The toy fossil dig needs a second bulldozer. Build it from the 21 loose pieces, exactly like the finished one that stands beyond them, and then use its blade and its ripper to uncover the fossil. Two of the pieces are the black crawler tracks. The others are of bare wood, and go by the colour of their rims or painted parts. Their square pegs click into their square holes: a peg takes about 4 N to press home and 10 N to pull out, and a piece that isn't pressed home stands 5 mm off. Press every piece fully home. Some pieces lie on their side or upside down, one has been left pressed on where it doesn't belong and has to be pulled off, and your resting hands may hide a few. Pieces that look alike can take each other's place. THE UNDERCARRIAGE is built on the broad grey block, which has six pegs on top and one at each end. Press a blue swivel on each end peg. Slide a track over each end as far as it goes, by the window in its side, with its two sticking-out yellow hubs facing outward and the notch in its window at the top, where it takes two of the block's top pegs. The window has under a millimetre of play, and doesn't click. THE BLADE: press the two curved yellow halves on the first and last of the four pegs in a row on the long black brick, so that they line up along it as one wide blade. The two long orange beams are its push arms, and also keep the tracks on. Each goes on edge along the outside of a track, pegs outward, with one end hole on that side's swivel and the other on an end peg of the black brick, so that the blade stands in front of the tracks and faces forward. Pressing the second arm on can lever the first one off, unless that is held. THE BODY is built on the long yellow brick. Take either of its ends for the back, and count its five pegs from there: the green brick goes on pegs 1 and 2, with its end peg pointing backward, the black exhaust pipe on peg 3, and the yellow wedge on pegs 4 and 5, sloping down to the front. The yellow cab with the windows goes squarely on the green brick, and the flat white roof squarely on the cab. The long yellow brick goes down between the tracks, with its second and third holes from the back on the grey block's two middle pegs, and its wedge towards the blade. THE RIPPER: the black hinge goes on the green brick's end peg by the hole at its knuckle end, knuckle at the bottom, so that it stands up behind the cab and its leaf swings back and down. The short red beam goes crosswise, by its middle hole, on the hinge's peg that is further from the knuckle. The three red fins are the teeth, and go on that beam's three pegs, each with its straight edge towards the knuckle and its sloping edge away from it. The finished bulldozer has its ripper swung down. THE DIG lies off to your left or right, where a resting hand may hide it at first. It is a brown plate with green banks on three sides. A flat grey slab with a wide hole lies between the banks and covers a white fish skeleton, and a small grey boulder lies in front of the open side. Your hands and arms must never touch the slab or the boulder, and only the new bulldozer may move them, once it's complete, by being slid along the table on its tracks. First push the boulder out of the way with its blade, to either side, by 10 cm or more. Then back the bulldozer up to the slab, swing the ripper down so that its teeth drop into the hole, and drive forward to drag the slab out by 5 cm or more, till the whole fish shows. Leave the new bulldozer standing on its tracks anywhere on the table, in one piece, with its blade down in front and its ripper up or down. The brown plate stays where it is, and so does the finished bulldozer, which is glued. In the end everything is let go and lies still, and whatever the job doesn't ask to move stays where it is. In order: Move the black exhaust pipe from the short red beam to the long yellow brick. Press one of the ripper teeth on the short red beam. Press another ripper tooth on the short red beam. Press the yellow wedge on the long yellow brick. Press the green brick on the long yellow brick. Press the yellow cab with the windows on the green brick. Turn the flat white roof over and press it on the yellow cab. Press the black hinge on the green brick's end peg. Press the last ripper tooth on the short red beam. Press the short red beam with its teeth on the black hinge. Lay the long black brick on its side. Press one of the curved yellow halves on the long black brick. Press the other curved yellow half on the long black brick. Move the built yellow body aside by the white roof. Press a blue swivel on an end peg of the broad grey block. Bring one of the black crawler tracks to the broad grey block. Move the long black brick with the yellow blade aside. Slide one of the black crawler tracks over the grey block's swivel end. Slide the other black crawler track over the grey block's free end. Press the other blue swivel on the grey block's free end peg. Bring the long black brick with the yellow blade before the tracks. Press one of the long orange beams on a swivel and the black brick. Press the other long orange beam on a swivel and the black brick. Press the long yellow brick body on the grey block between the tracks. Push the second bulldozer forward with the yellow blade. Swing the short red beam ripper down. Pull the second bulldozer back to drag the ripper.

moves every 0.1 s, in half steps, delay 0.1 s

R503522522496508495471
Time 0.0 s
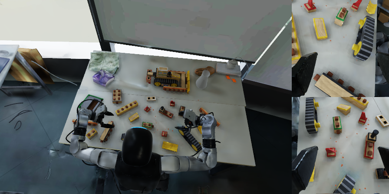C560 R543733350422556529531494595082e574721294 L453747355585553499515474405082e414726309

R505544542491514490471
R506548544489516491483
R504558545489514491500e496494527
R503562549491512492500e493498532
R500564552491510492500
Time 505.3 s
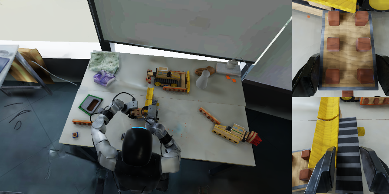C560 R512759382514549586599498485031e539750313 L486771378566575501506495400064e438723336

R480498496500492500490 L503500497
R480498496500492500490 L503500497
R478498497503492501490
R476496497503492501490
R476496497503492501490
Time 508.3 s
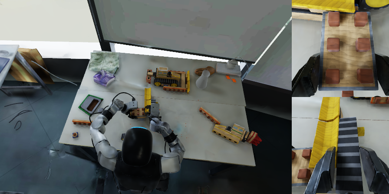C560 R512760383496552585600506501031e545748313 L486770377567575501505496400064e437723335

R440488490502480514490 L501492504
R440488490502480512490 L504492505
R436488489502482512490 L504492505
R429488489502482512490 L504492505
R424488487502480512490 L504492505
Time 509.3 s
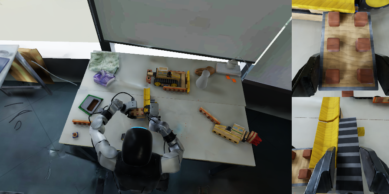C560 R511759383498552585600505499031e543748314 L485770377566575501506496400064e436722335

R384492480501472516490 L513492500
R374496473499470517473 L515492500503502495490
R369500466496466514489 L526488496504506492490
R372510461492460513500 L536482495505510490490
R374514461492460513500 L543478497506512487490
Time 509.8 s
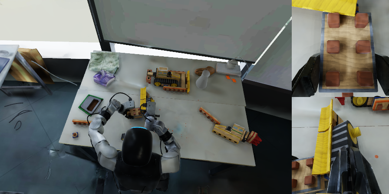C560 R506755385503548588600507493001e538748316 L480772378563578503513494401064e435722335

R376516462489460512500 L549474497508514487490
R385520463490464509500 L549470497508514485490e511500507
R473498500 L518486503505504496490
R483492506506500498500 L478504509499494504490
R484490501506496500500 L477504507499494504490
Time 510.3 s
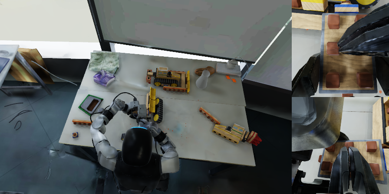C560 R489759380484554583598514511000e532749316 L489768377569572500503498400063e437723336

R487488498504496501500 L481504506499494504490
R493488498 L481504506499494504490
R499488498 L481504506499494504490
R504488501 L481504506499494504490
R507488502 L481504506499494504490
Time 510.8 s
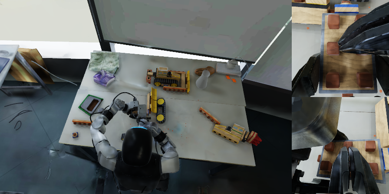C560 R490760380483553583598513511000e533749316 L489768377569572500503498400063e437723336

R503488501 L481504506499494504490
R494488500 L479504507499494504490
R487488498504496501500 L479504507499494504490
R487486498504496501500 L479504507499494504490
R487486498504496501500 L477506507499494504490
R487486498504496501500 L477506507499494504490
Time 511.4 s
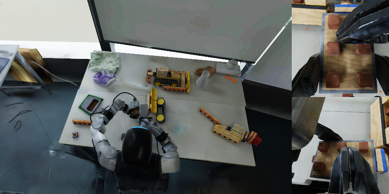C560 R492760380484554583599513511000e534749316 L489768377569572500502498400063e437723336

R487486500506498500500 L482506508499494504490
R487486500506498500500 L483506507499494504490
R487488500 L483506507499494504490
R490488501 L485506507499494504490
R492488501 L485506505499494504490
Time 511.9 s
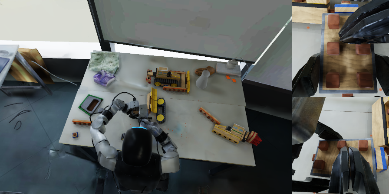C560 R491760380483553583599513511000e534749316 L489768377569572500503498400063e437723335

R492490501 L485506505499494504490
R492488501 L485506505499494504490
R492490501 L485506505499494503490
R492490501 L485506505499494503490
R492490501 L483506506499496503490
R492490501 L483506506499496504490
R492490501 L483506506499494504490
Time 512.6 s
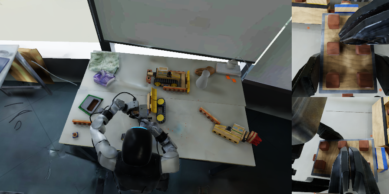C560 R491759380483553583598513512000e534749316 L489768377569572500503498400063e437723335

R494492502 L485506505499494504490
R496494501 L485506505499494504490
R498496501 L485506505497494505490
R498496501 L485506505499496504490
L485506505499496504490
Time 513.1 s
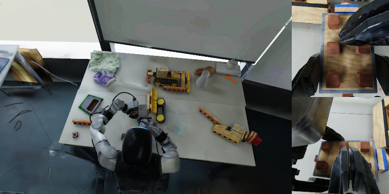C560 R490759380483552584598513512000e534749316 L489768377569572500503497400063e437723335

L485506505
L485506505499494504490
L485506505499494504490
L485506505499496504490
L485506505499496503490
